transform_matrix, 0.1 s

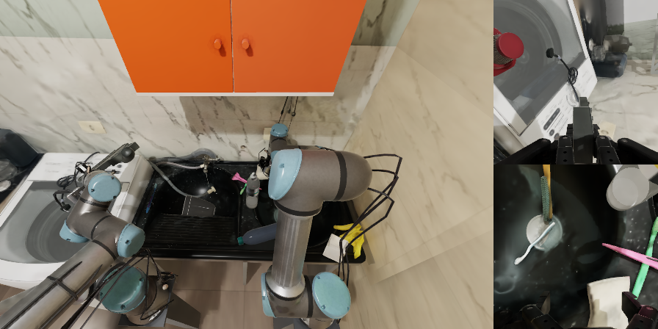R 600 -185 107, 6 0 -100, 18 98 1, 87. L 356 555 348, 52 70 -50, 22 45 86, 24. Camera -120 -48 971, 67 0 -75, 2 -100 2
right matrix: -0.982 0.176 0.062 0.600 0.177 0.984 0.003 -0.185 -0.061 0.014 -0.998 0.107; gripper: 0.087
left matrix: -0.826 0.223 0.517 0.356 0.558 0.453 0.695 0.555 -0.079 0.863 -0.499 0.348; gripper: 0.024

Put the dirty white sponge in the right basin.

right matrix: -0.979 0.150 0.135 0.654 0.148 0.989 -0.024 -0.151 -0.137 -0.004 -0.991 0.072; gripper: 0.088
left matrix: -0.961 -0.021 0.274 0.307 0.229 0.492 0.840 0.662 -0.153 0.871 -0.468 0.329; gripper: 0.000
